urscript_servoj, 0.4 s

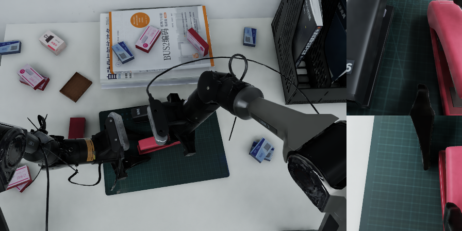R joints 34 110 -67 35 49 -94, 266 -7 68, -13 45 -88, 97 22 -3, 15. L joints -15 118 -32 66 -54 -12, 257 54 14, 22 -81 -55, -96 -26 1, 51. Camera -3 -10 854, 38 -2 -93, -3 -100 0
servoj([0.5954, 1.9277, -1.1766, 0.6179, 0.8497, -1.6347]) # right
rq_move(218) # right
servoj([-0.2581, 2.0528, -0.5501, 1.1491, -0.9472, -0.2040]) # left
rq_move(125) # left

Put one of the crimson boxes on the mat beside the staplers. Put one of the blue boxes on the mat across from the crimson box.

servoj([0.5134, 1.7848, -1.0807, 0.4427, 0.9057, -1.3551]) # right
rq_move(146) # right
servoj([-0.1637, 1.9459, -0.4818, 1.2467, -0.9290, -0.2138]) # left
rq_move(124) # left
